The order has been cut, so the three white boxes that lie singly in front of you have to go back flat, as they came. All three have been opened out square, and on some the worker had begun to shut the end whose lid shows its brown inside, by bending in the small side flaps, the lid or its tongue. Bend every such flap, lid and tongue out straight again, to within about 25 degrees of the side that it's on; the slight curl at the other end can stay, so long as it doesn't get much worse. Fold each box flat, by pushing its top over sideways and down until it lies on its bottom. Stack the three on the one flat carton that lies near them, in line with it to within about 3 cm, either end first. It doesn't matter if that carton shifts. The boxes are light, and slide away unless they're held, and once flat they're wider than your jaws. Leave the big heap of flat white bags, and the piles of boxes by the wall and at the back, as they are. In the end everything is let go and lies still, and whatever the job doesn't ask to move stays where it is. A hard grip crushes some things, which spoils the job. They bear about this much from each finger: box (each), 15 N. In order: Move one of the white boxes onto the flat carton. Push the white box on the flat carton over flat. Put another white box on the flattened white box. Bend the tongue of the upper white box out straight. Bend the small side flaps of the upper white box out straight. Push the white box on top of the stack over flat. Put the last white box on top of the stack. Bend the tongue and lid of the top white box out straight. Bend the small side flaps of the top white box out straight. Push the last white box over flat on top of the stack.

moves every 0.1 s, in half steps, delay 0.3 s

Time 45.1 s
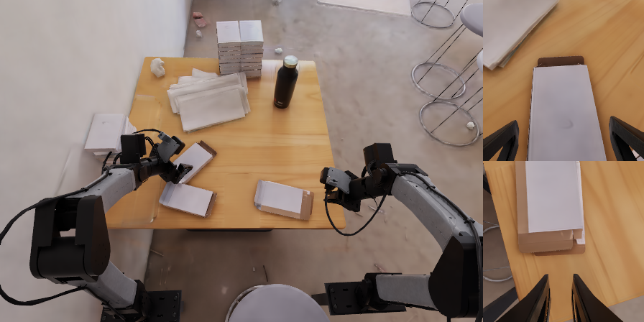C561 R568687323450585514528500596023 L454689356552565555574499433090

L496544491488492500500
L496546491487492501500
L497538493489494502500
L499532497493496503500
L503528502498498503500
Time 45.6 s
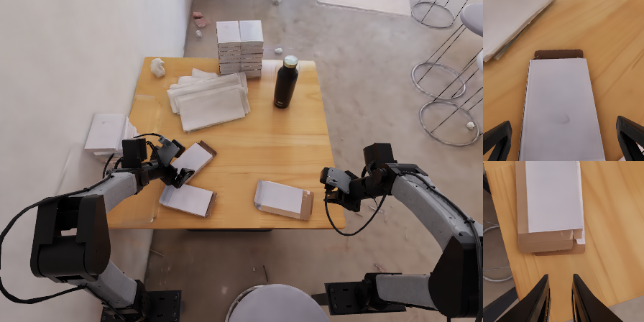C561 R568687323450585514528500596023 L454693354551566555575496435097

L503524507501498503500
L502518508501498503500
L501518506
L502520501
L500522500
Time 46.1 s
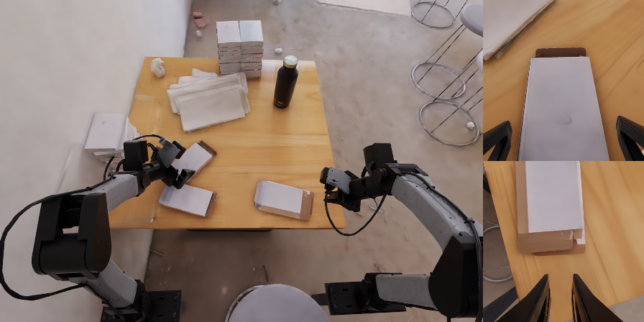C561 R568687323450585514528500596023 L454693355550564558576499435097

L500522500
L501522498
L500522500
L500518500
L500510500
hold
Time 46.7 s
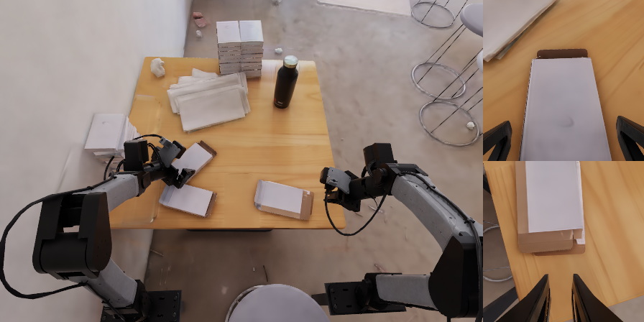C561 R568687323450585514528500596023 L454694355550565557576499435097

hold
hold
hold
L500506500
L500514500
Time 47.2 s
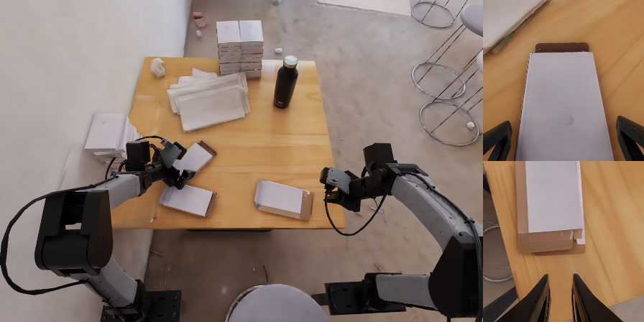C561 R568687323450585514528500596023 L454696355549566557577498436097

L501514498
L502518494
L502518494
L500518496
L500520493
L502520494
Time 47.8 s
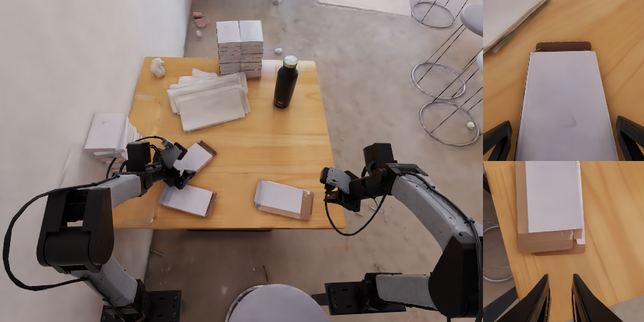C561 R568687323450585514528500596023 L454697356549565558577499436097

L502516494
L502512494
L500508496
L500506496
L500504496
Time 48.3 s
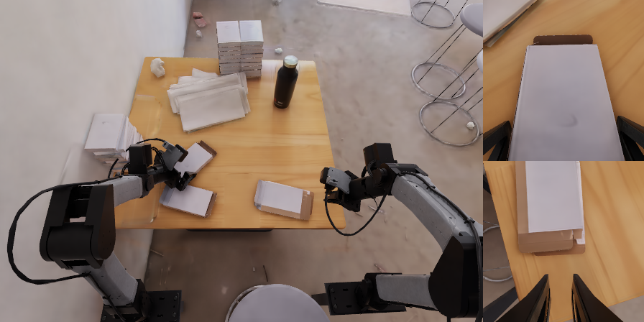C561 R568687323450585514528500596023 L454700356549566557577499436097

L499502497
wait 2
L498500499500500500495
L498500499500500500495
L498500499500500500495
L500500500500502500495
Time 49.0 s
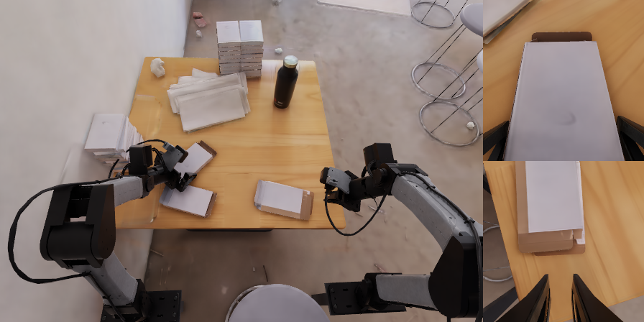C561 R568687323450585514528500596023 L454701355549566557577499436095

L500500500500500500495
L500500500500500500495
L500500500501500498495
L500500500500500500495
L500500500500500500495
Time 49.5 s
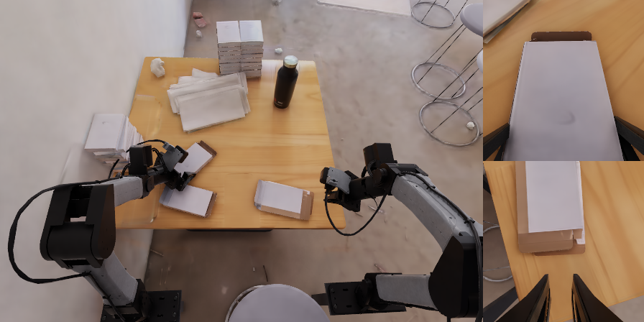C561 R568687323450585514528500596023 L454701355549566557577498436087

L500500500500500500508
hold
hold
hold
hold
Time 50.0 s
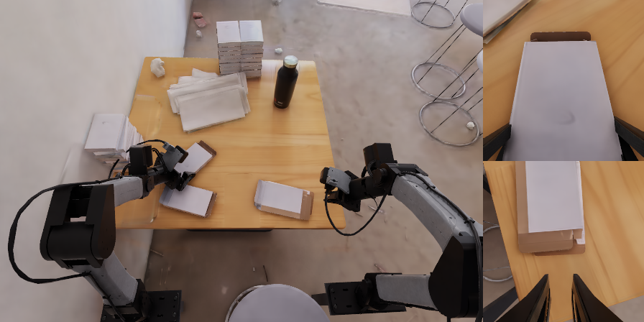C561 R568687323450585514528500596023 L454701355549566557577498436086

hold
L499456509506500499500
L499414516512500500500
L499418513509500501500
L498428518512500500500
L499452513507500500500
L498464511
L499460516509500501500
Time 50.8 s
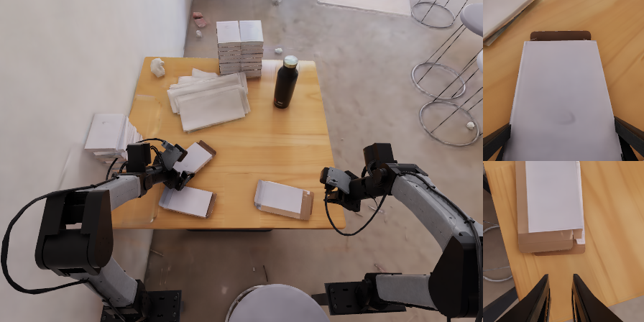C561 R568687323450585514528500596023 L455696354549567556577497436086

L499458521512500500500
L499458521512500500500
L499458521512500500500
L499458521512500500500
L498462518510500499500
L498474511507500500500
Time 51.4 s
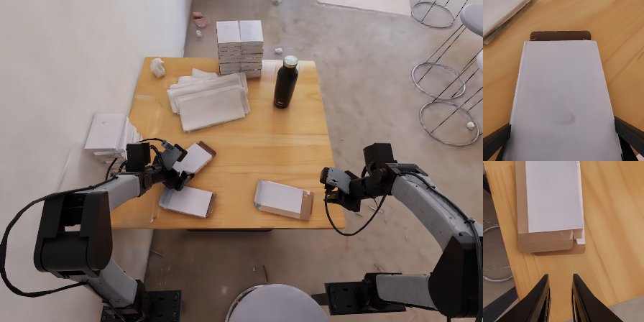C561 R568687323450585514528500596023 L455696353549568554577496436086

L500490504
hold
hold
hold
L524504492498512499500
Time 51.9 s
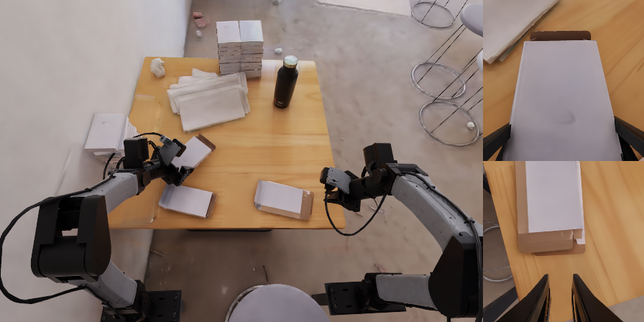C561 R568687323450585514528500596023 L454691355549566557577499436086

L547508482498524499500
L572514477498534499500
L588522470498540499500
L574528473497534498500
L573530471496534500500
L579528469496536500500
L574520473497534501500
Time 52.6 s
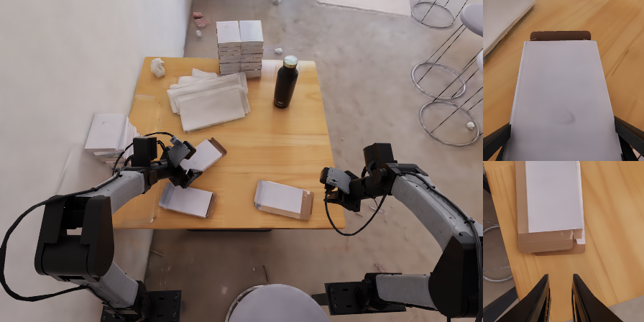C561 R568687323450585514528500596023 L466691352559565548565498424086

L576520473498536499500
L578520471498538499500
L572522472497534501500
L576522470498536499500
L579522469498538499500
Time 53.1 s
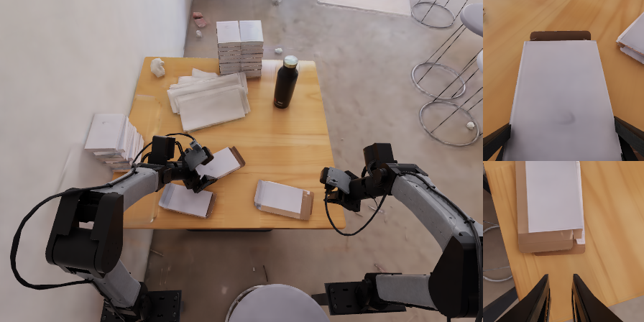C561 R568687323450585514528500596023 L480692347568565534548497412086

L570522471498534499500
L574522469498536499500
L577522468498536499500
L570524471498534499500
L572524468498536499500
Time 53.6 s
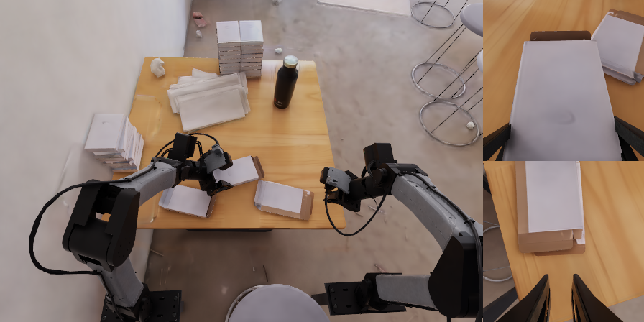C561 R568687323450585514528500596023 L495692343573565519528496404086

L577524468497536501500
L571524469500534500500
L574524469498536499500
L574526466498536499500
L568526472498534499500
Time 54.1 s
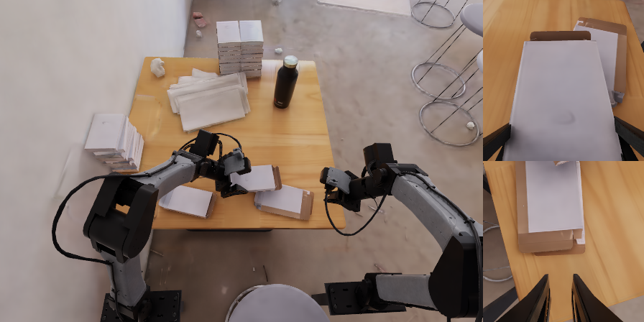C561 R568687323450585514528500596023 L510692338576565503506497400086

L561528470498532499500
L555528476500528500500
L549530479500526500500
L542530479499522502500
L541514481500518500500
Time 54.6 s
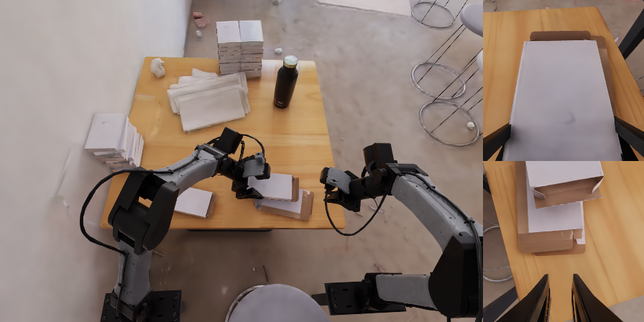C561 R568687323450585514528500596023 L523692335575565488487497401086

L541498483501516498500
L530500486501512498500
L518514490498510499500
L505530489494506501500
L504532490494506501500
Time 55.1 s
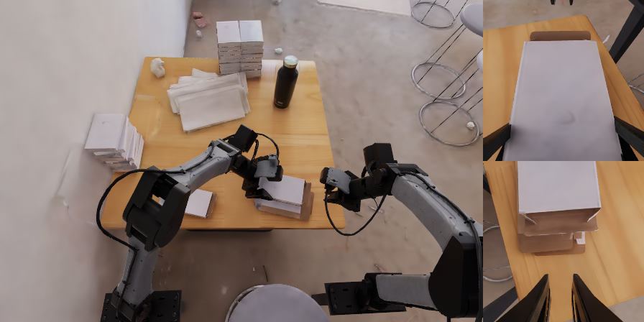C561 R568687323450585514528500596023 L531689333574565483477500403086

L502532489494504501500
L504532490494504501500
L502526489494504501500
L503518492
L502508494
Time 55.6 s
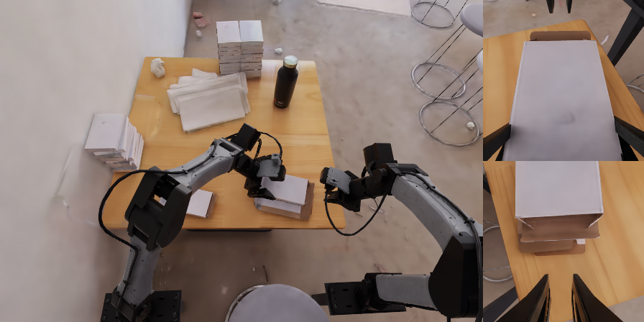C561 R568687323450585514528500596023 L532690333574565481476499403086

L502502497
hold
hold
hold
L498522499
